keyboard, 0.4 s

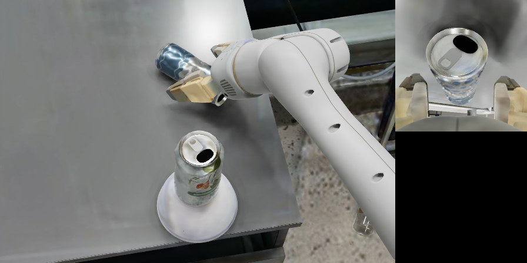R -6 901 616, -54 73 42, -61 0 -79, 98. Camera 938, 0 87 49, 100 0 0

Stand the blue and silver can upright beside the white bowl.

> x19
